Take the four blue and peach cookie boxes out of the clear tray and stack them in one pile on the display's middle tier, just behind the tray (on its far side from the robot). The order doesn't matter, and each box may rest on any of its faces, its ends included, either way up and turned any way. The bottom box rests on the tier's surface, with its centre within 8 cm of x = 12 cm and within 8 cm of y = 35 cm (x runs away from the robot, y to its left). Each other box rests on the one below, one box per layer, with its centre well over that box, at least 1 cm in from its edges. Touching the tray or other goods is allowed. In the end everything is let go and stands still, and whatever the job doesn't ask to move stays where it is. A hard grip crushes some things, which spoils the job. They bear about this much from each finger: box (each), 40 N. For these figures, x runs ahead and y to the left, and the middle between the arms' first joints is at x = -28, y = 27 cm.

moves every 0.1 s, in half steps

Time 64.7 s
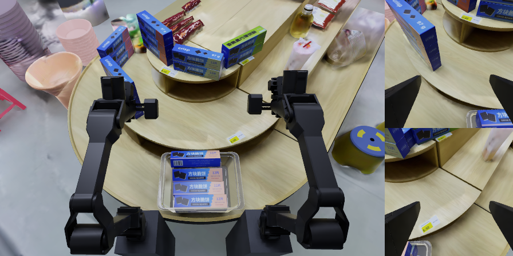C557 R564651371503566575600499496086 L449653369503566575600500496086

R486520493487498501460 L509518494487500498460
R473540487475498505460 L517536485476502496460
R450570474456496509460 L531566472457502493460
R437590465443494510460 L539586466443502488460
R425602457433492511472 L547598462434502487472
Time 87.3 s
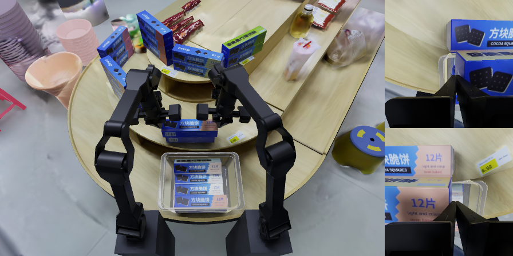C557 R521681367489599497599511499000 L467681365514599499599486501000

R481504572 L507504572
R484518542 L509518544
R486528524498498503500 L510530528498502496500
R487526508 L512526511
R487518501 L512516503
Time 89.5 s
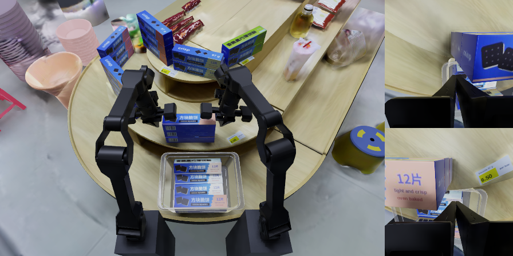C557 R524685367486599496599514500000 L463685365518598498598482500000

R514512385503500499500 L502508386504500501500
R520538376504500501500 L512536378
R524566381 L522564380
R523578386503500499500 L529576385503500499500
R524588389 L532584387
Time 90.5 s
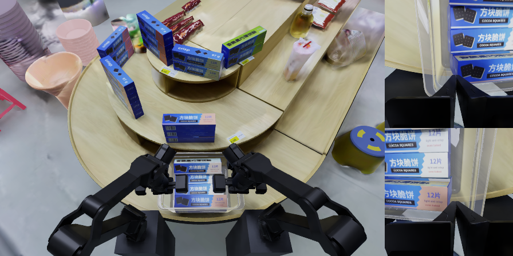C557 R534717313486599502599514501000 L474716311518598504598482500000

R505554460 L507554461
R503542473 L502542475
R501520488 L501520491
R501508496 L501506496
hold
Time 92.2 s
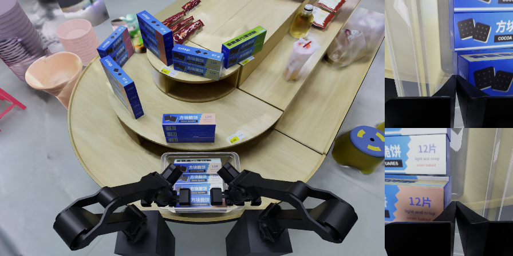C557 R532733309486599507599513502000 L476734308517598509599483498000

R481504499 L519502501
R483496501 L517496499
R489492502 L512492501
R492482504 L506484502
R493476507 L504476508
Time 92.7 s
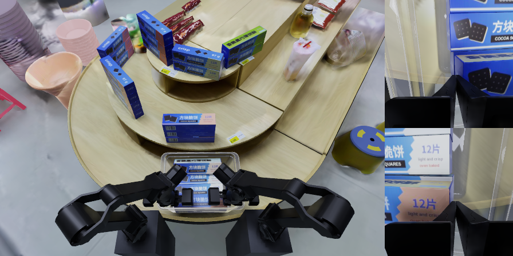C557 R531732309489599507599511501000 L477732308514599509599486499000

R492452512 L505454511
R494434513 L505436511
R494430513 L507432512
R494436513 L506436513
R494452513 L506454513
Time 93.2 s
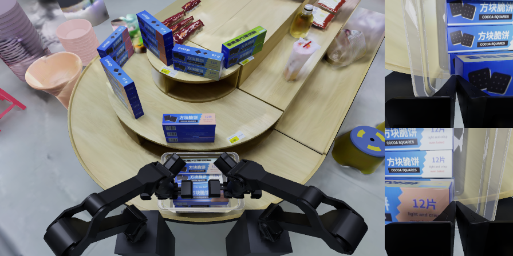C557 R531718312490599507599510501000 L477719311514599509599486499000

R494468513 L507470512
R493486507 L507486507
R492492504 L507494504
R494496501 L506498502
R493496503 L504498501
R492496502 L506498499
R492496502 L507498500
R492496502 L506498499
R493496503 L506498499
R493496503 L506498502
R489474517 L503476517
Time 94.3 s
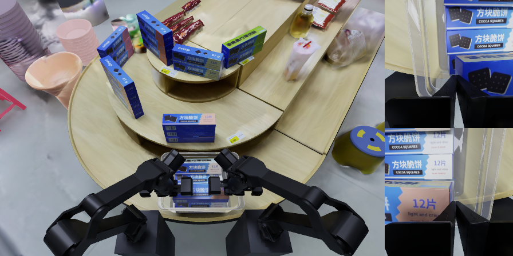C557 R531715314490599507599510501000 L477716312514599509599486499000

R486454532 L499454533
R478420558 L497420558
R474398574 L493400575
R472382585 L492386584
R471382584 L494384585
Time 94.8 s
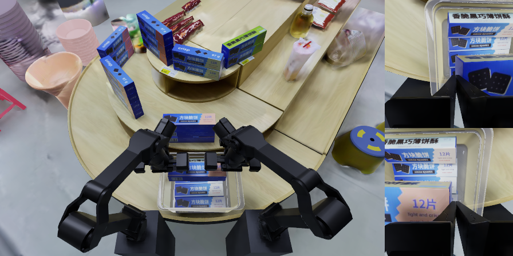C557 R527694330491599506600509500000 L473694329512599508599488499000

R469380585 L494380588
R468380584498498506500 L496382586
R468394594500498507500 L497396599499502494500
R468408606503498507500 L496410610502502494500
R469446614504496505500 L498448614504502493500
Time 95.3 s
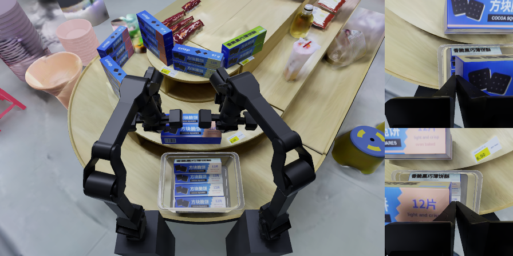C557 R523670356490599507600510500000 L469670354512599509599488500000

R469476614507496504500 L501478614506504494500
R476500594504498505500 L503502596503504495500
R476504575504498505500 L507506577503504495500
R479516546497496505500 L511520548496502495500
R483526525491496503500 L513530528493502496500
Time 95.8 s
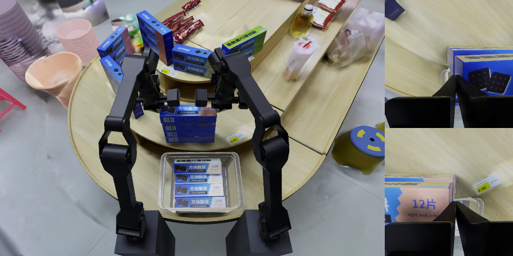C557 R520672376489599510599511500000 L466672374513599510599487500000

R486522507491496503500 L515526510493504496500
R486514500493498503500 L516516501496504495500
R483504496495498504500 L516508498498504496500
R484500494495496504500 L517502499
R486498496 L516500498
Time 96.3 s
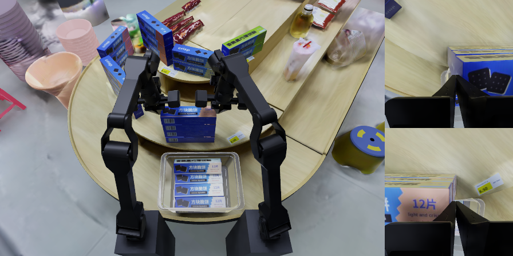C557 R520675377489599507599511500000 L466675375513599507599487500000

R486500496 L516500498
R486498496 L516500498
R486498496 L516500498
R486498496 L516498498
R486498496 L517500497
R486498496 L517500497
R504502493498496503500 L495500497
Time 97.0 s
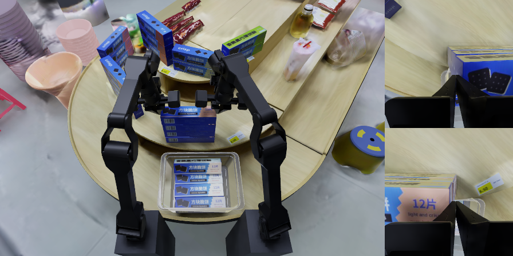C557 R520675377488599506599512500000 L466675375513599507599487500000

R525502495 L477502499
R530494491504498505500 L471494493503502495500
R534486489511500502500 L466486489510500499500
R544462469522500500540 L457462467522500500540
R555442450532500499540 L446444447532500499540
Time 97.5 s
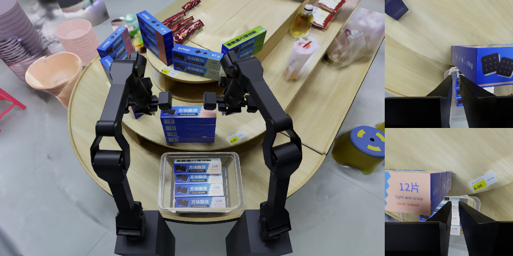C557 R528670371484598515599516503019 L459670370518597517598483497019

R550440435529500500540 L451442433529500500540
R539448427522500500540 L462450427522500500540
R524464442514500500539 L478466442514502500538
R518474462510500499527 L485476461510502499527
R509488482504500501505 L492490483503500499505
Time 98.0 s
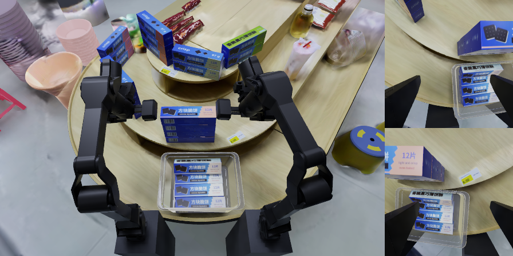C557 R535659359484594530599515506087 L451659357518593532598483494087

R502496494 L499496494
hold
hold
hold
hold
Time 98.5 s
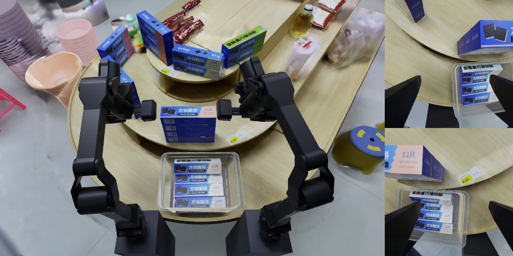C557 R536659358484594530599515506085 L451659357518593532598483494086

hold
hold
hold
hold
hold
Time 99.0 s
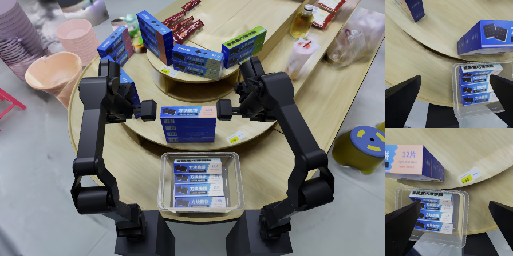C557 R536659358484594530599515506085 L451659357518593532598483494086

hold
hold
hold
hold
hold
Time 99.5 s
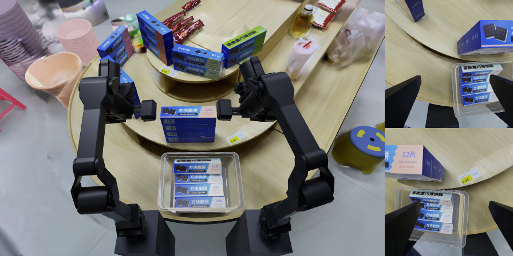C557 R536659358484594530599515506085 L451659357518593531598483494086

done
